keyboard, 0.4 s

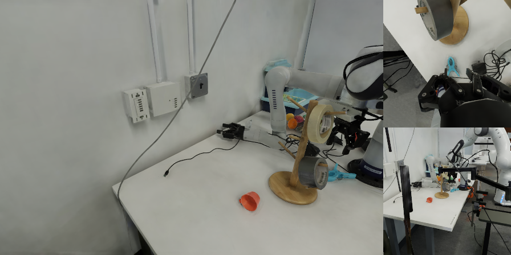R 518 409 584, -3 100 -1, -22 0 98, 62. Camera 551, -2 45 89, 100 5 0

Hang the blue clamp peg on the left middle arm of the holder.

> f30 s2 q2 j2 x1
